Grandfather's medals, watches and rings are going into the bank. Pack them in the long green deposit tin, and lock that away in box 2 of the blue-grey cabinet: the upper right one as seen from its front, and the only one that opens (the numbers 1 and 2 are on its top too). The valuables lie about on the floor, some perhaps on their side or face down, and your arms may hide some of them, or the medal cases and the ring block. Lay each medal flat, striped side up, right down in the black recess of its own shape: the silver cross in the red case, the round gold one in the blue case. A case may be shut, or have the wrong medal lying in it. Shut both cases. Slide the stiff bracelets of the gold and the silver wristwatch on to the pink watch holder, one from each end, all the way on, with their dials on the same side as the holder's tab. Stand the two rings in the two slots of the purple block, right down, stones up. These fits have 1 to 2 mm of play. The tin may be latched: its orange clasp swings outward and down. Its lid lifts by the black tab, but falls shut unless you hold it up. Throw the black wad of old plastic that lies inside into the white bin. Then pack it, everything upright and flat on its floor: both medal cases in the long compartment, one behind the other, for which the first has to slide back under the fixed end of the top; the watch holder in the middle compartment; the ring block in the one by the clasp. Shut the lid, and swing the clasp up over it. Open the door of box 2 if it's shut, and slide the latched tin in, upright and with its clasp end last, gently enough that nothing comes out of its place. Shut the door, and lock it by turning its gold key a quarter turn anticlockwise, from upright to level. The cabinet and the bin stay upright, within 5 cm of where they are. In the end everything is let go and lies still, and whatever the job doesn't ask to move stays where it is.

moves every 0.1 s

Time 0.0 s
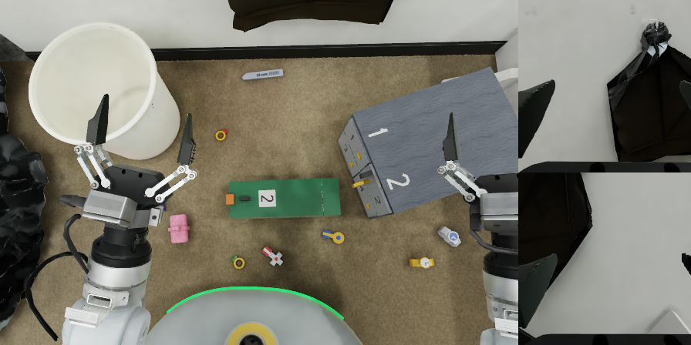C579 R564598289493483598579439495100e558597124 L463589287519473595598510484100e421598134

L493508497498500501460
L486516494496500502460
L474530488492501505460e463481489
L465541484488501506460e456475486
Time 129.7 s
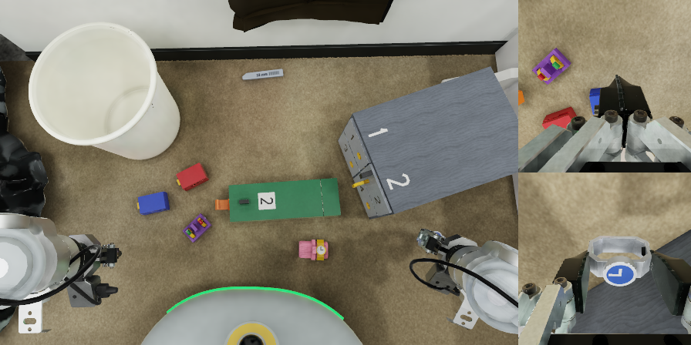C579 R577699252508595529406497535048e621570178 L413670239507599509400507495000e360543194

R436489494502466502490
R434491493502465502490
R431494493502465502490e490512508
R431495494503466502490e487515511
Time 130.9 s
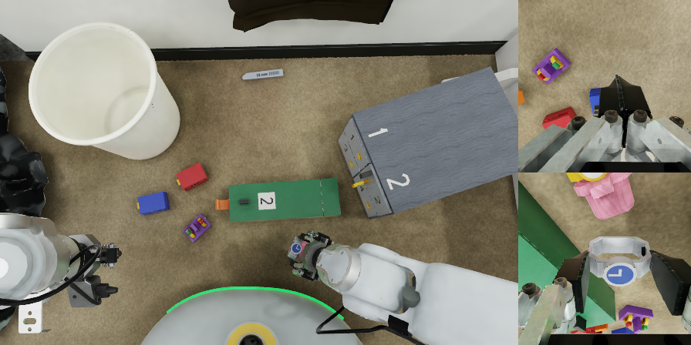C579 R501700244466593513458498409048e601580209 L413670239507599509400507495000e360543194

R488527498501473493490e461491549
R498527502501476493490
R507523501500484494490
R508517502500490496490
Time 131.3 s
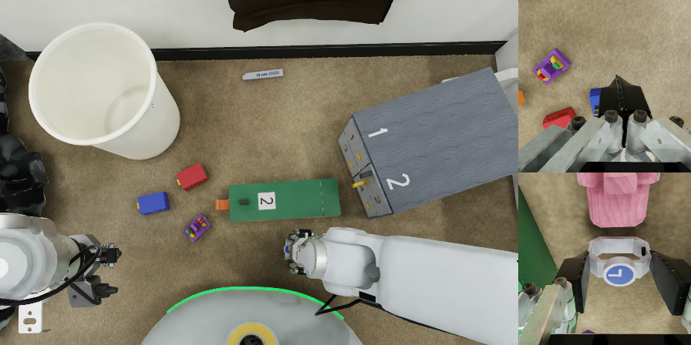C579 R498711241471596502492500400048e588577225 L413670239507599509400507495000e360543194

R505509500500495498490
R502503501
hold
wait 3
R502502500
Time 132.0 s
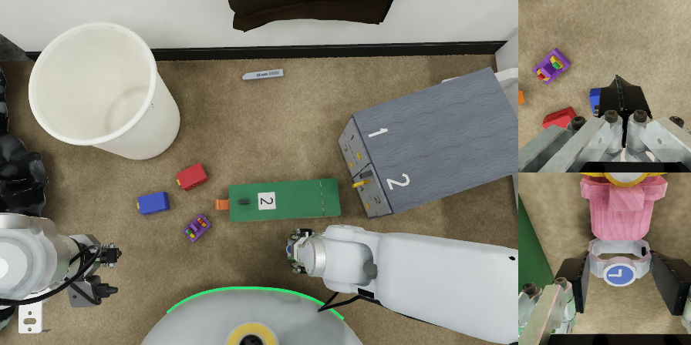C579 R499712241473596501495500400048e586577226 L413670239507599509400507495000e360543194

R505504500501499500490
R505504499
R504502499
R503501500
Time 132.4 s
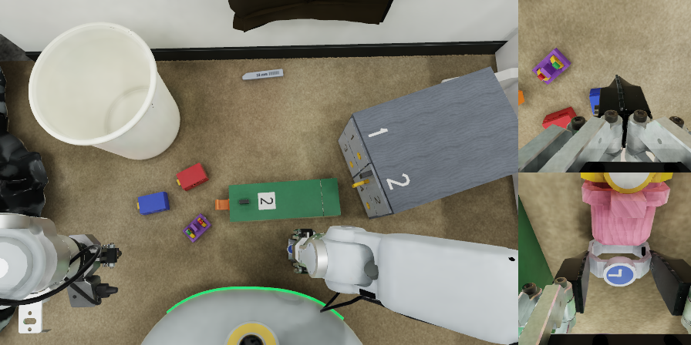C579 R499713241472596501496501400048e586577226 L413670239507599509400507495000e360543194

R503501500
R502501500
R502501499
R502501499
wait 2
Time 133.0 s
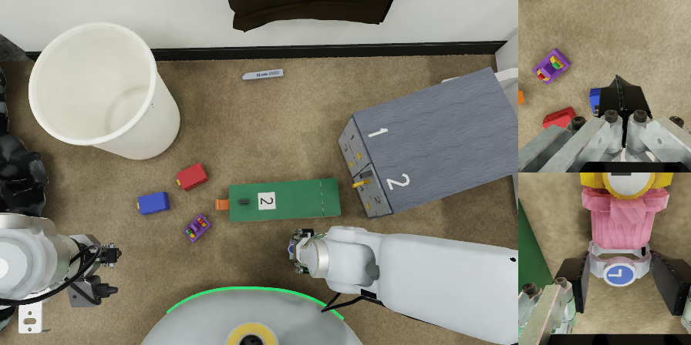C579 R500713241473596502496500400048e587577226 L413670239507599509400507495000e360543194

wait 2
R503500500
R506500500
R510500500
R514500500
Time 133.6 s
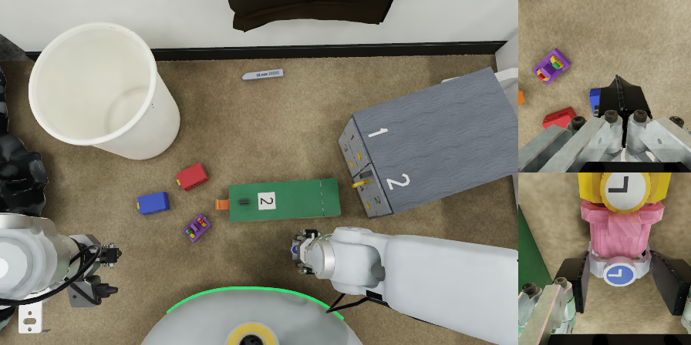C579 R502713241472596502496501400048e588577225 L413670239507599509400507495000e360543194

R517500500e507491503
R518500500e507491504
R515500501
R511500501
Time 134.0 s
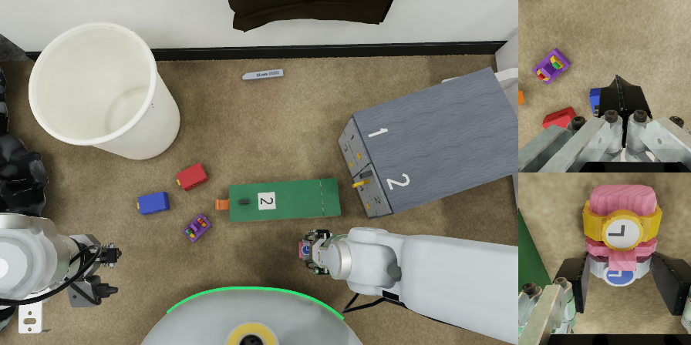C579 R508713241472596502496501400048e591574226 L413670239507599509400507495000e360543194

R505500500
R502500500
hold
hold
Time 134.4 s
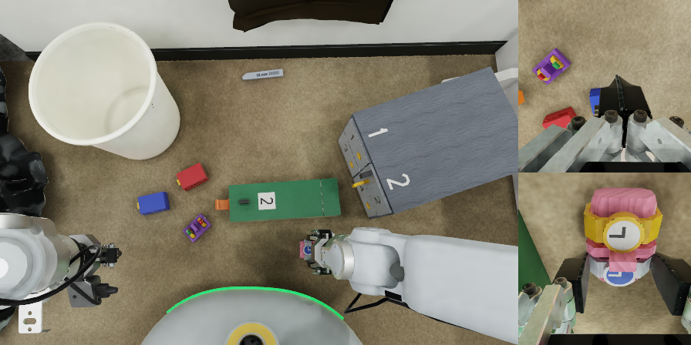C579 R509713241472596502496501400048e592573226 L413670239507599509400507495000e360543194

R501500500499500500518
R501500500499500500518
R500500502500500500513
hold
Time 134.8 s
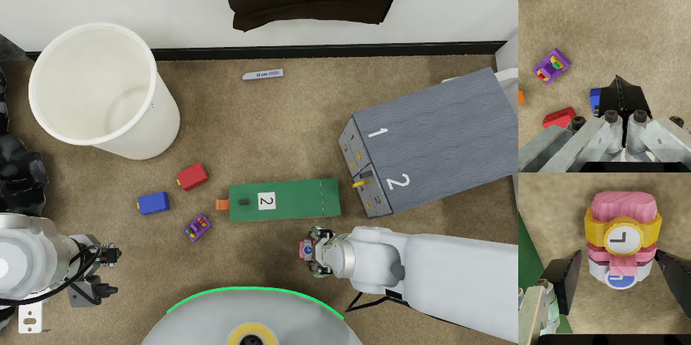C579 R509713241473596501496500400064e592573226 L413670239507599509400507495000e360543194

hold
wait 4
R501490499
R502480499
R503470501500503501500
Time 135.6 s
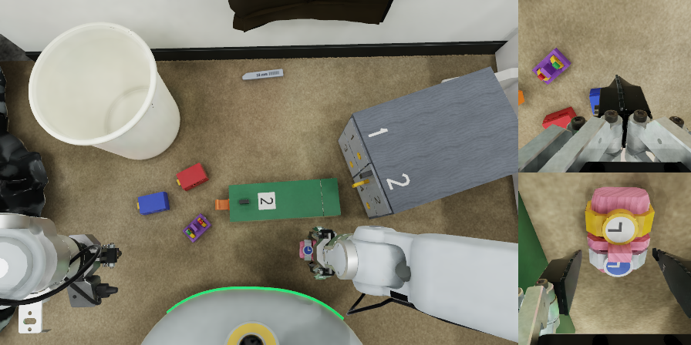C579 R510708240473596501496500400064e595571226 L413670239507599509400507495000e360543194

R502465503499506502500
R493469508497517507500
R485474513496527510500
R480480514495531509500
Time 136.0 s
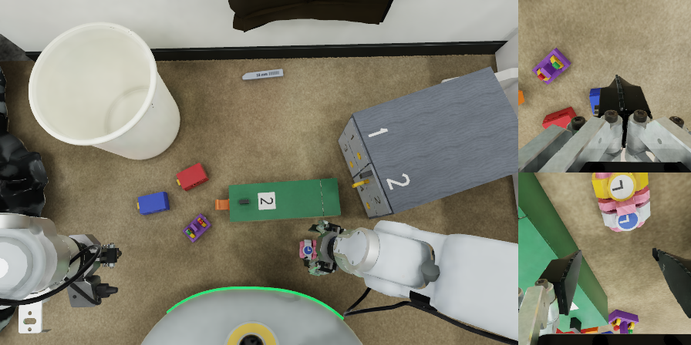C579 R506696246464593506467493406064e602569220 L413670239507599509400507495000e360543194

R474482515495533508500e504515482
R467482518496533505500e493521487
R464484519496533502500
R454484519497533501500
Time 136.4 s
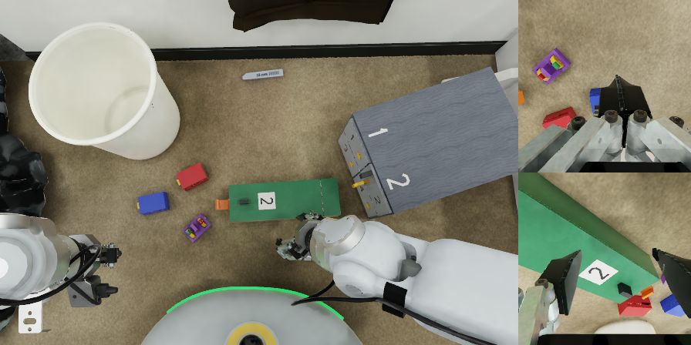C579 R495690257466592519426487434064e597578214 L413670239507599509400507495000e360543194

R453486520498533498500
R453490519500532496500e443537499
R454494520501532495500e433533501
R464500515502526495500
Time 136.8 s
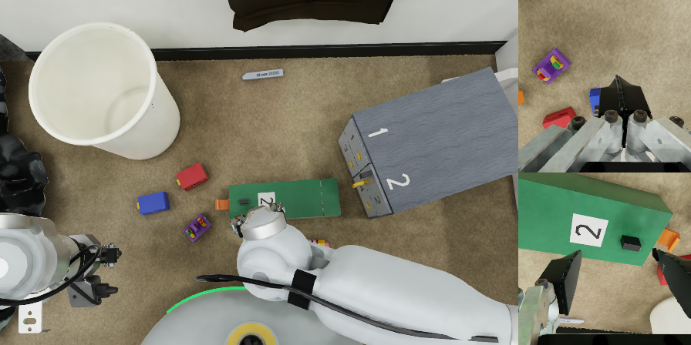C579 R479686268485593532403493475064e576593214 L413670239507599509400507495000e360543194

R472503511502521495500
R486507506501515495500
R489506503500510497500
R498505502500505498500
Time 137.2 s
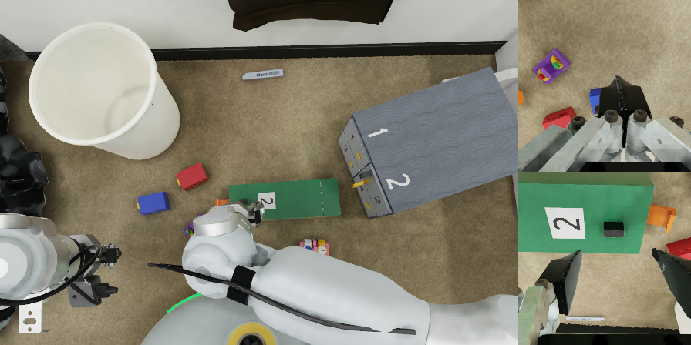C579 R474688271496593535400499493064e561598213 L413670239507599509400507495000e360543194

R500502500
R502501500
R502501500
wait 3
R502508502500501500480
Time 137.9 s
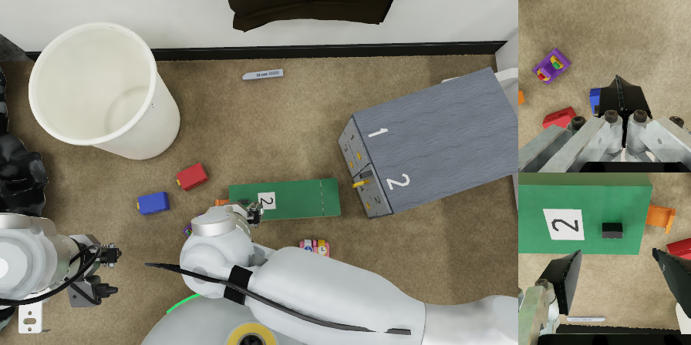C579 R474689271497593535400499495061e559598213 L413670239507599509400507495000e360543194

R502516504500501500480
R502524505500500499487
R500528505
R501523503
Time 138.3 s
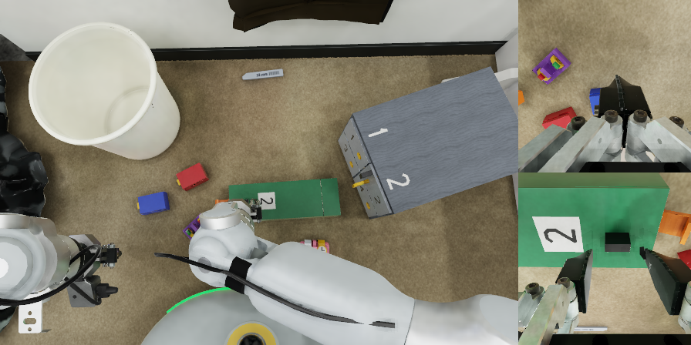C579 R475698274498593536400499495045e557598213 L413670239507599509400507495000e360543194

R501517501
R499508500
R498503499
R498500499
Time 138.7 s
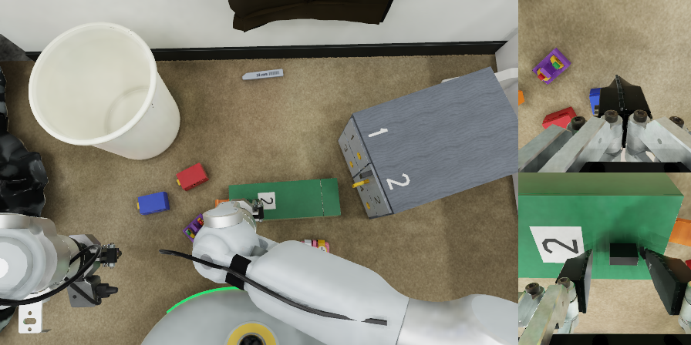C579 R475701274498593536400500495045e555599213 L413670239507599509400507495000e360543194

R497500499
R498500499
R498500499
R498500499
hold
R499500500500500500466
R500500500500500500465
R500500500500500500476
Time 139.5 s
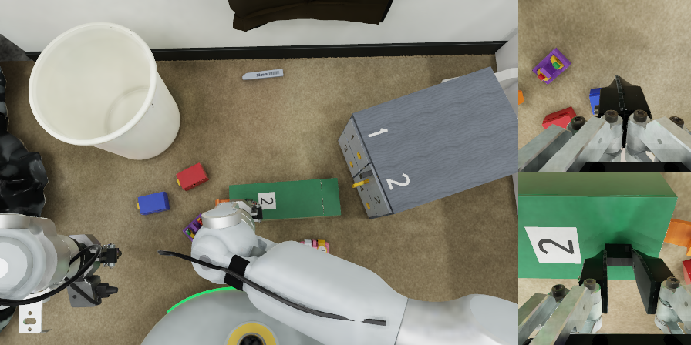C579 R474701274498593536400500495022e555599213 L413670239507599509400507495000e360543194

R500500500500500500489
R500500500500500500489
R500500500500500500489
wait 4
R501490500499500506490
R502480500499500512490
R507466502498501521490
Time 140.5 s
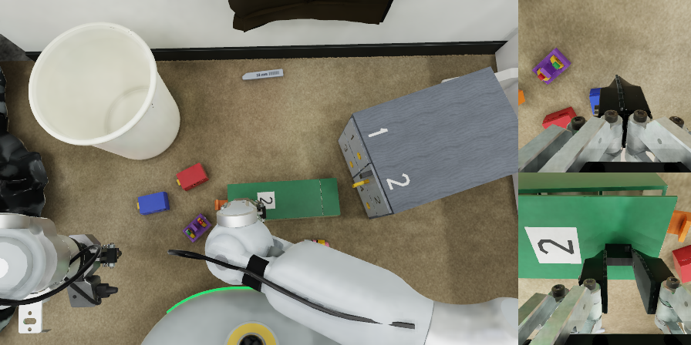C579 R474695274486593535401487495022e565597211 L413670239507599509400507495000e360543194

R511457501497501527490
R519453502497501529490
R524454502498500529490
R530457502498500529490
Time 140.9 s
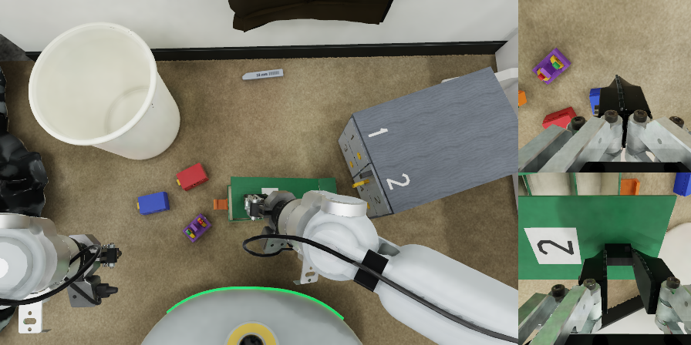C579 R481676274448579533416446496022e594589202 L413670239507599509400507495000e360543194

R535460502497501529490
R542466504497501529490
R546471505497501528490
R551479507497501527490
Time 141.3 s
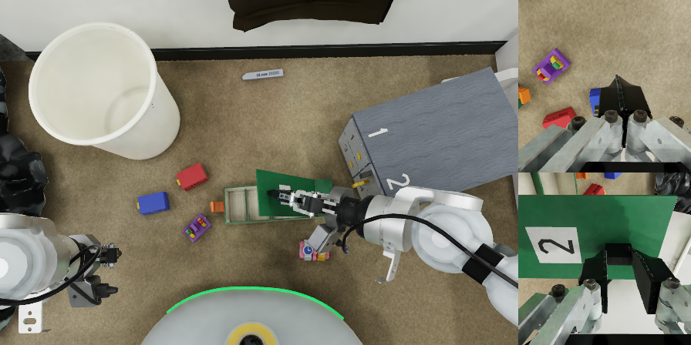C579 R495660274418548531449414497022e611580191 L413670239507599509400507495000e360543194

R552484508497502527490
R549492508497502523490e500503493
R544498507497502520490
R531500508498502514490
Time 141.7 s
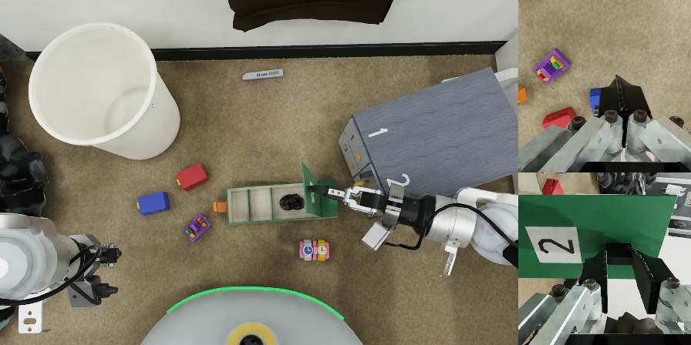C579 R511655274407520530479402499022e612580188 L413670239507599509400507495000e360543194

R520502506499501509490
R509500504500500504490
R503501504
R501500503
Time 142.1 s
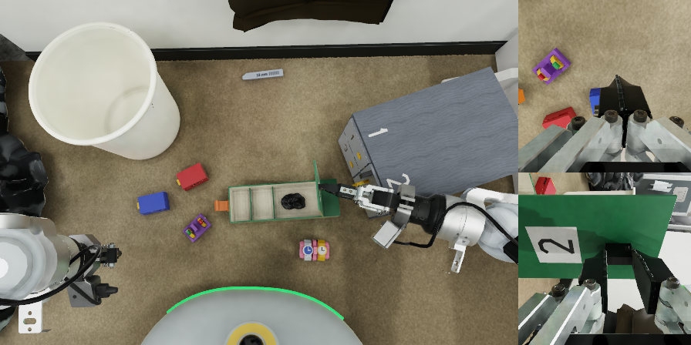C579 R516655275406513531486401499022e609581190 L413670239507599509400507495000e360543195

R501500502
R501500502
R501500502
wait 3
L510502504501504499540
L520505508502509498540
L539508514505516495539
L550511519508521493520
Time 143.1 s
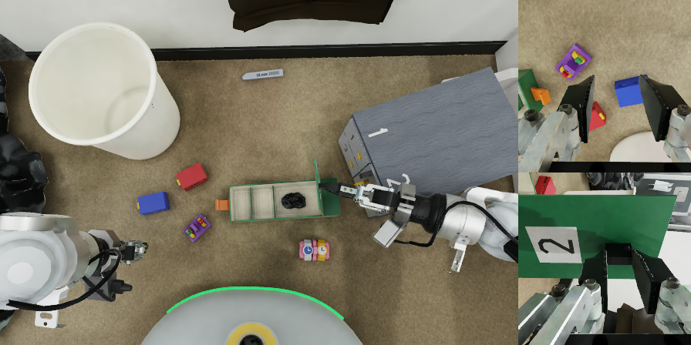C579 R516655275406513531486401499022e609581190 L421672243511599512401510508040e362546197

L560512520509524493508
L562513521509525493500
L564513522508526493500
L561514523508527494500
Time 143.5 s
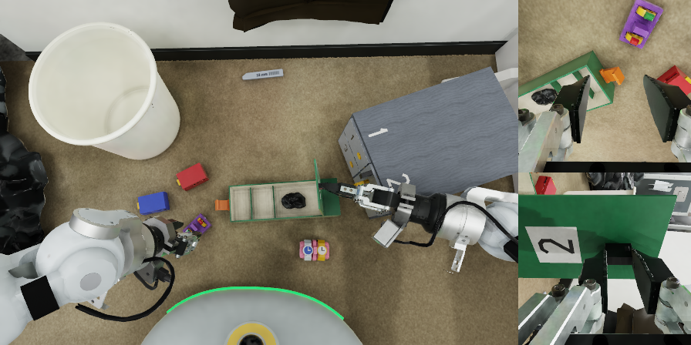C579 R516655275406513531486401499022e609581190 L450678254530594517416518551047e370558208

L561513523508527495500
L560513523508527496500
L561514525507529497500e537508550
L559515525506530498500e544503556
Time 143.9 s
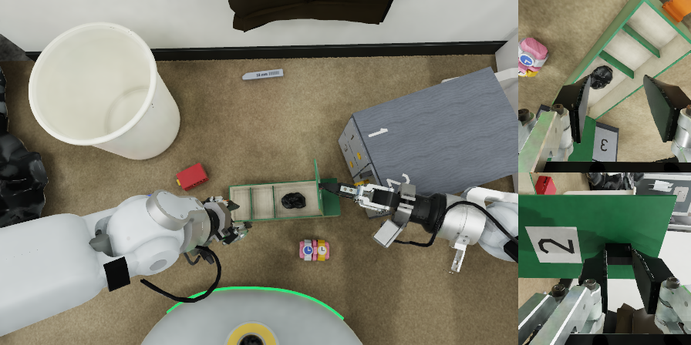C579 R516655275406513531486401499022e609581190 L477684263544589511446517582047e385564224

L555516528506531501500
L552519527506530503500
L542520523505526503500
L530521518504523504500e553495535
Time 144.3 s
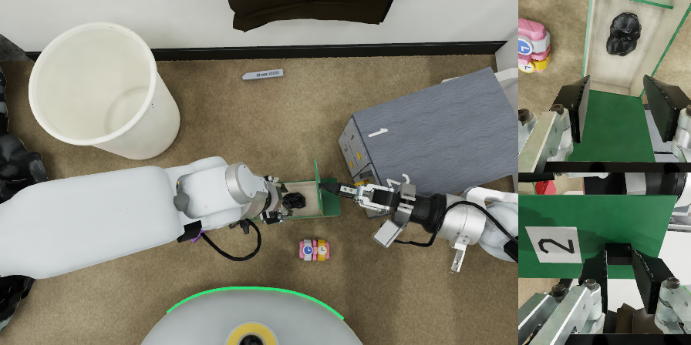C579 R516655275406513531486401499022e609581190 L500691271545589498484510598047e406565241

L515519513503516504500e539495524
L508514511503511503500
L500509506501505502500
L499503503
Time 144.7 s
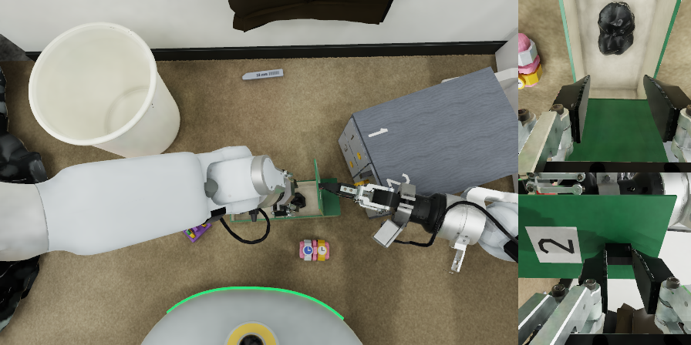C579 R516655275406513531486401499022e609581190 L503696274541591494497508600047e417565246

L499500502
hold
hold
L499510501
L498522500501500501500
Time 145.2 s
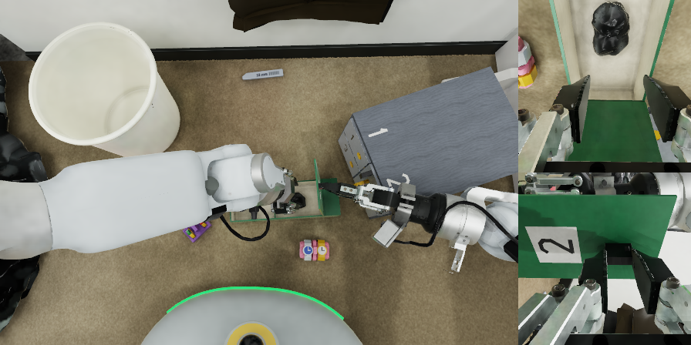C579 R516655275406513531486401499022e609581190 L503698275541591495497507600047e419566246

L496534497
L497540495
L497534497
L496527497
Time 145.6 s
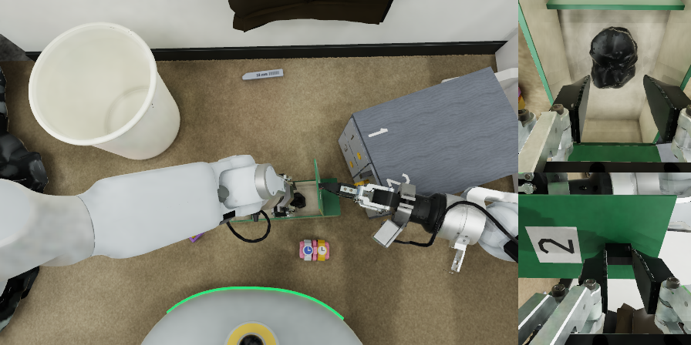C579 R516655275406513531486401499022e609581190 L503710275541591495498506600047e425573244

L497514498
L497506499
L499502499
hold
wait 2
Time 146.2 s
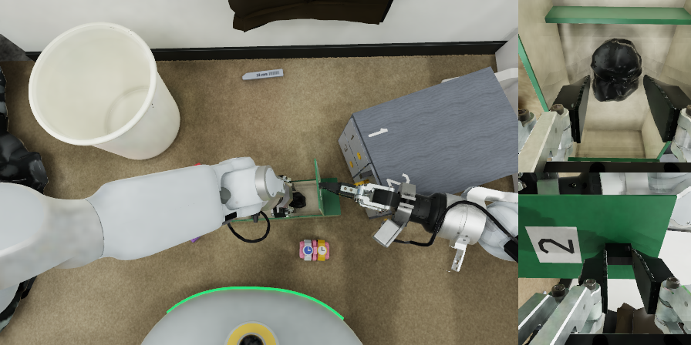C579 R516655276406513531486401499022e609581190 L503713274541591495497507600047e426574243

L500501499500499500470
L500500499500499500470
L500500499500500500480
L500500500500500500486
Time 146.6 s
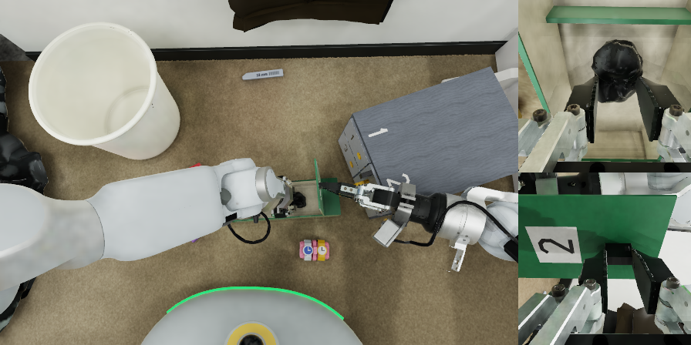C579 R516655276406513531486401499022e609581190 L503713274541591496497506600033e425574243

L500500500500500500486
L500500500500500500486
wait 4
L500490500
L500480500
L499460504
L499445506500499499490
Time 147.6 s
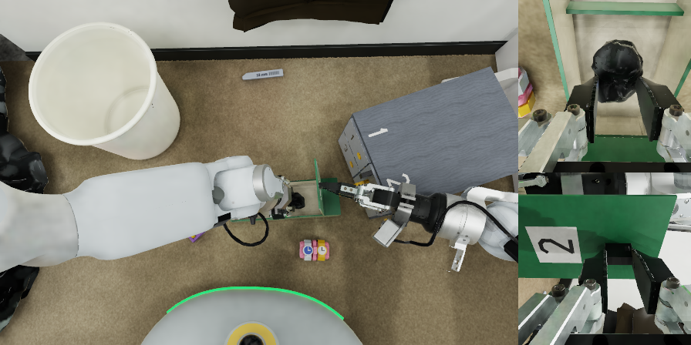C579 R516655276406513531486401499022e609581190 L501703273540592495496507600033e419568245

L487440514500497498490
L476441521500496497490
L462447527499495498490
L459450529500494498490
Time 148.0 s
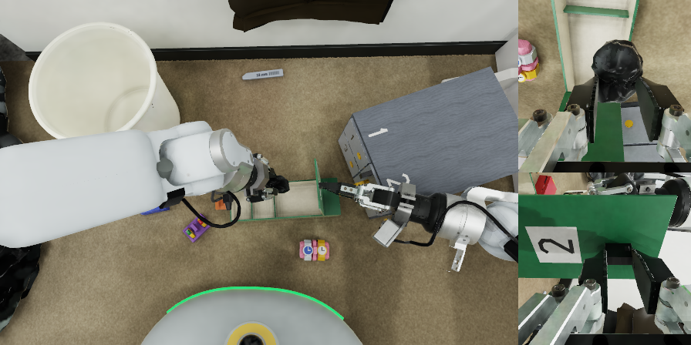C579 R516655276406513531486401499022e609581190 L490682281543590496490509599033e404554246

L457453531501494499490
L455456530500494500490
L454458532500494500490
L452459533501494500490
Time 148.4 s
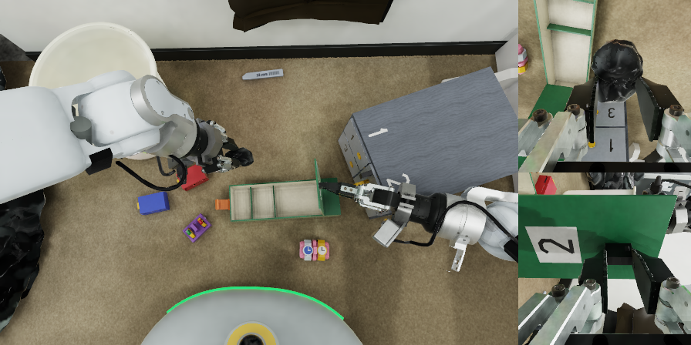C579 R516655276406513531486401499022e609581190 L471665293543590498482510598033e391541242

L450461533501493500490
L450462533501493500490
L447465534502493501490
L445468535502493501490
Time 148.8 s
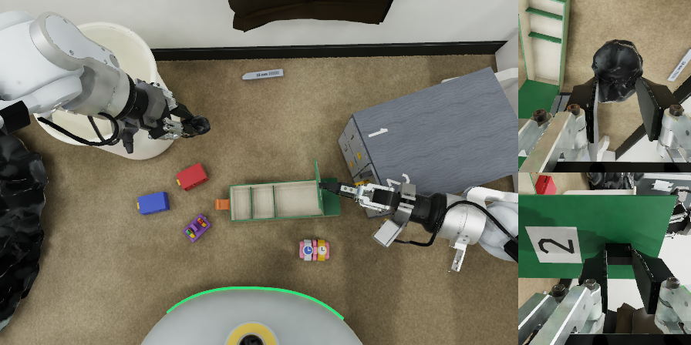C579 R516655276406513531486401499022e609581190 L451651305543590502473510596033e383532237

L442473534502492501490
L440477535502492502490
L439486534501492502490e497491498
L440493535501492502490
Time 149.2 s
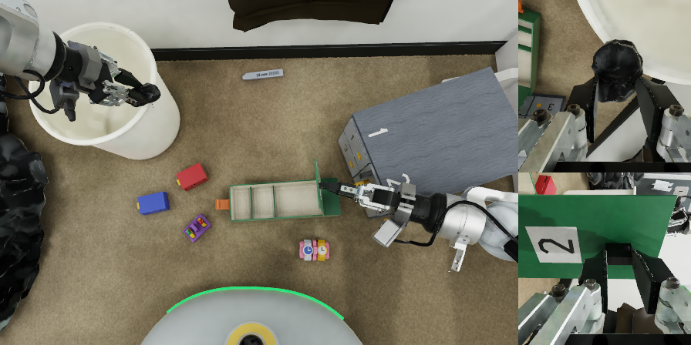C579 R516655276406513531486401499022e609581190 L429644318541591508463509593033e380528234

L446498529501492502490
L456500524502494501490
L470503515501496501490
L478504510500496501490
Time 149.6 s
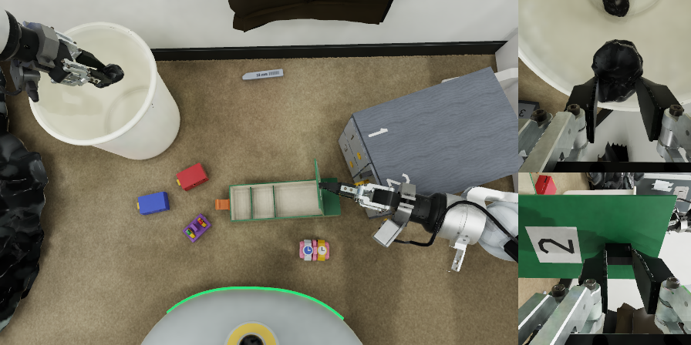C579 R516655276406513531486401499022e609581190 L413644327539591513456507589033e380528235

L491502505
L497501502
hold
hold
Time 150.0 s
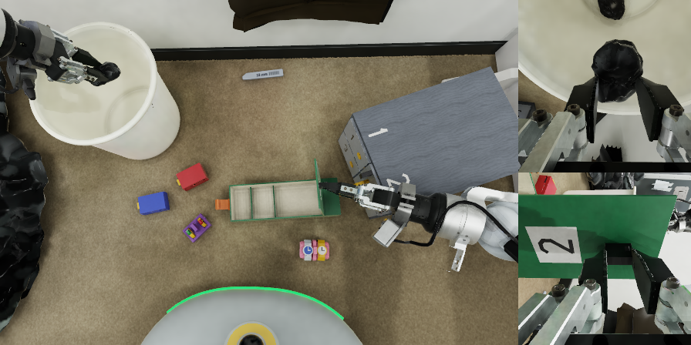C579 R516655276406513531486401499022e609581190 L411644328539591513455507589033e381529236

hold
hold
hold
L500500500500500500534
L500500500500500500534
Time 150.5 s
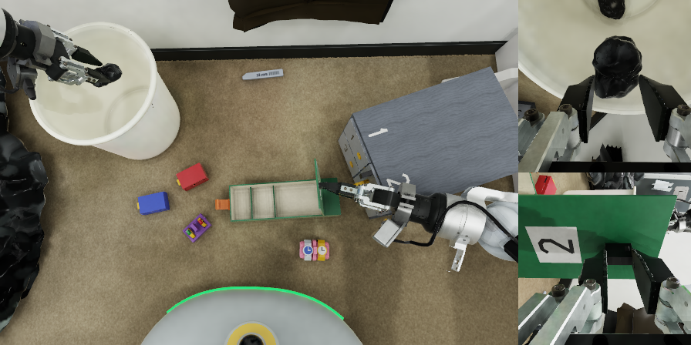C579 R516655276406513531486401499022e609581190 L412644328539591513455507589049e381529236

L500500500500500500525
L500500500500500500508
hold
hold
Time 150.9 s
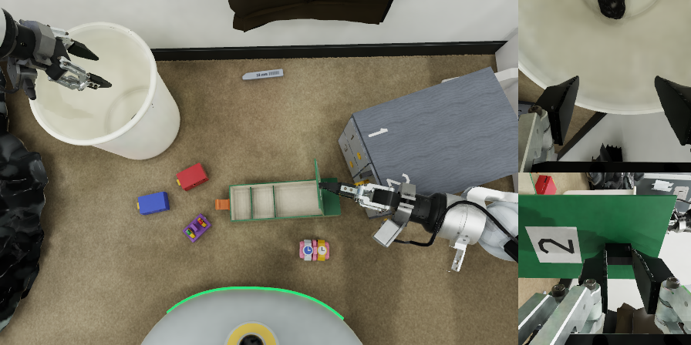C579 R516655276406513531486401499022e609581190 L412644328539591513455507589065e381529236

hold
hold
hold
L505499492501502499500
L510498483503503499500
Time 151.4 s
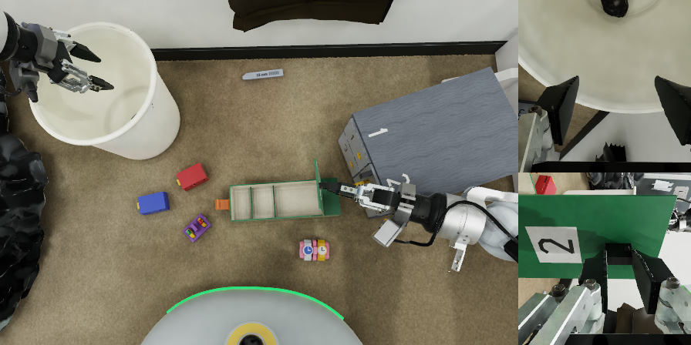C579 R516655276406513531486401499022e609581190 L413644326540591514456506590065e379528233

L519497468506505499500
L528496457507507498500
L536498446508507497500
L538500443509507498500
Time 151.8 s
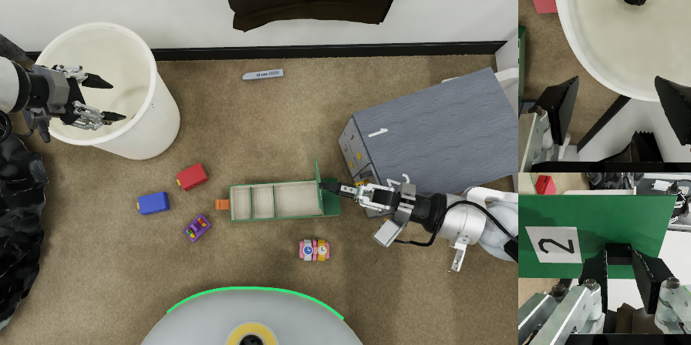C579 R516655276406513531486401499022e609581190 L420644312542588520462497592065e369526222

L537511440507506499500
L535522440505505499500
L524540450502502499500
L513554460e502524499
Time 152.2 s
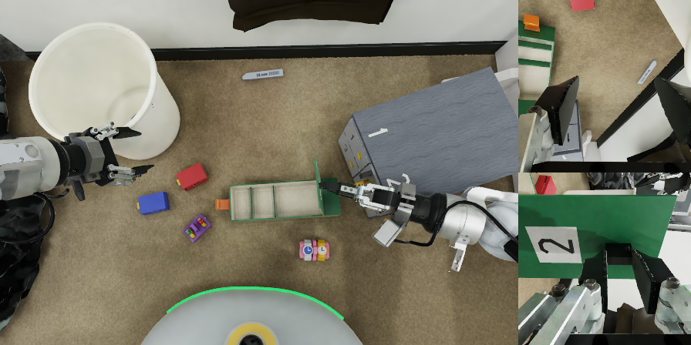C579 R516655276406513531486401499022e609581190 L432655290545585526467489594065e364530212

L502563472497498499500e508531509
L497566482495496498500
L491564494494496498500
L488562499493496498500
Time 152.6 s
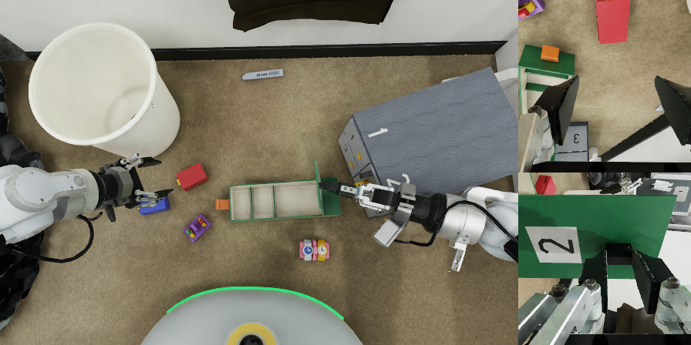C579 R516655276406513531486401499022e609581190 L432680284547585522463497593065e370542218

L487554503493496499500
L488545504494497499500
L492530507496498498500
L492521506497498499500
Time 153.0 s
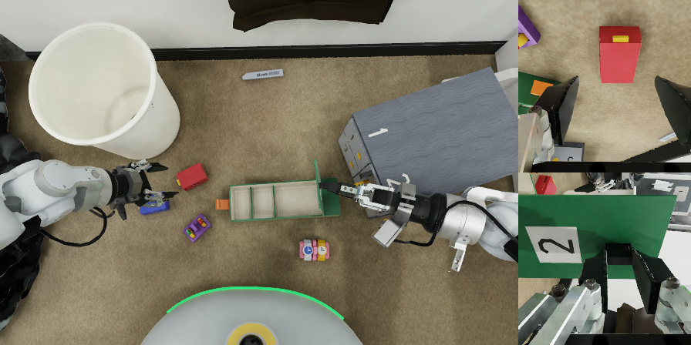C579 R516655276406513531486401499022e609581190 L429696284549586516460506591065e377553224

L494510505
L498503503
hold
Le498503496
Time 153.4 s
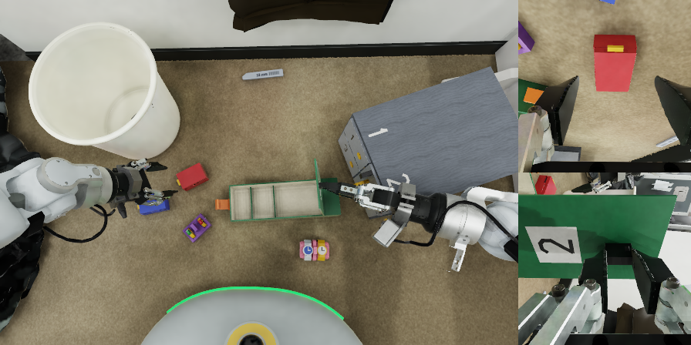C579 R516655276406513531486401499022e609581190 L429698285549586516459507591065e379554225

Le498503496
hold
L497500500
L498500500
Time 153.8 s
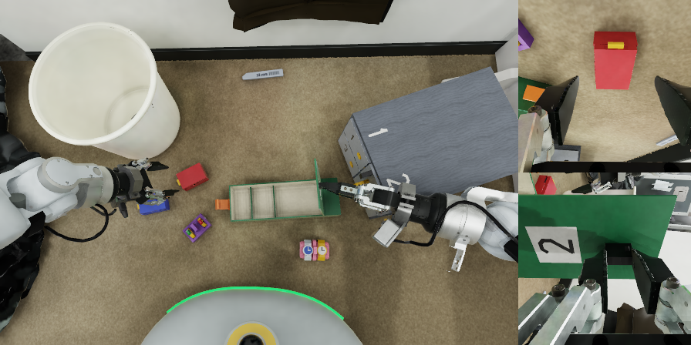C579 R516655276406513531486401499022e609581190 L429698285549586516459507591065e379555224

hold
hold
hold
hold
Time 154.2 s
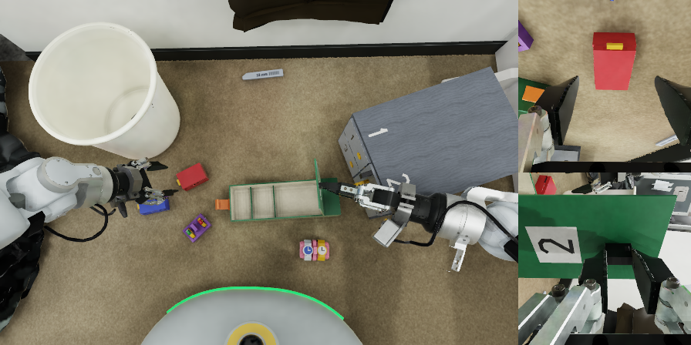C579 R516655276406513531486401499022e609581190 L429698285549586516459507591065e379556224

L502509501
L504519502
L509528502
L509532503
